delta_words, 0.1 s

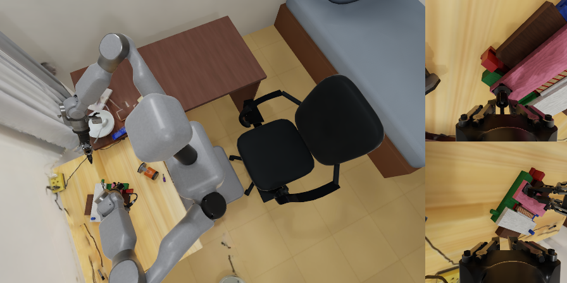R -634 1056 230, -5 72 -70, 57 -55 -61, 14. L -520 1143 116, -35 87 35, -71 0 -70, 21. Camera 1188, 0 95 31, 100 0 0

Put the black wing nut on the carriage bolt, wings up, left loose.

R right 0 close 1 L left 1 down 1 near 2 cw 12 close 21
